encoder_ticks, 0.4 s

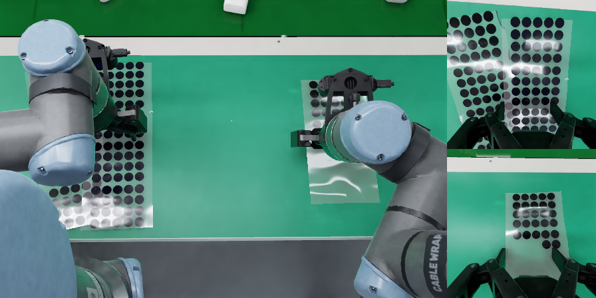R joints -30 -84 -161 -18 73 59, 311 -197 4, 32 -5 -95, -2 -100 4, 87. L joints -83 -88 -149 -33 88 4, 316 198 5, 0 -4 -100, 4 -100 4, 88. Camera -12 13 860, 34 -2 -94, -1 -100 2
1704,1096,211,1847,2875,2718,87,1103,1044,357,1668,3045,2097,88

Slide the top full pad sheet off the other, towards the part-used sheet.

1667,1107,211,1837,2894,2676,87,1056,1032,368,1671,3045,2055,88
